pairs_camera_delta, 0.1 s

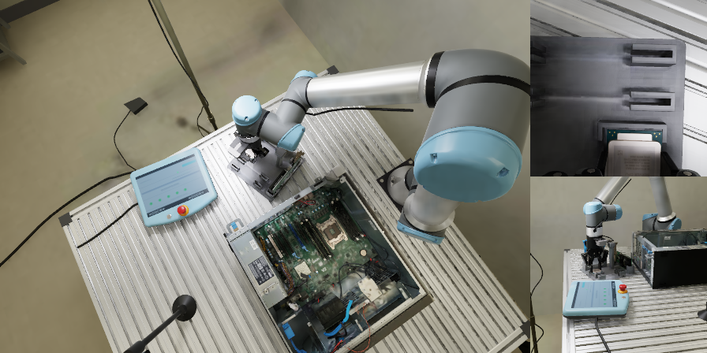R -47 -97 918, 1 24 97, -79 -60 15, 45. Camera 896, 0 -24 -97

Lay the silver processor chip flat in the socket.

position x=+0 y=-3 z=-14 grip=-40
